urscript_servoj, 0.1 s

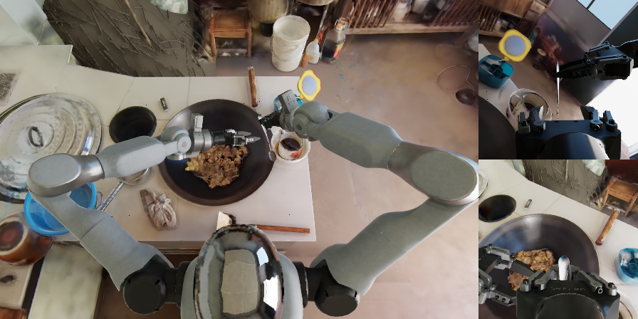R joints -103 -59 64 106 138 -24 5, 563 -74 323, 50 40 -76, 56 -82 -6, 18. L joints 129 43 -74 -105 -133 8 18, 509 -43 296, 29 -87 -39, -64 -48 59, 65. Camera -12 -9 1210, 42 2 -91, 0 -100 -2
servoj([-1.8054, -1.0282, 1.1219, 1.8508, 2.4013, -0.4196, 0.0800]) # right
rq_move(211) # right
servoj([2.2590, 0.7534, -1.2884, -1.8397, -2.3188, 0.1469, 0.3223]) # left
rq_move(93) # left

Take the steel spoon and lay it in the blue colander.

servoj([-1.7783, -1.0455, 1.1067, 1.8681, 2.4209, -0.4106, 0.0793]) # right
rq_move(255) # right
servoj([2.2610, 0.7573, -1.2913, -1.8335, -2.3295, 0.1534, 0.3234]) # left
rq_move(96) # left
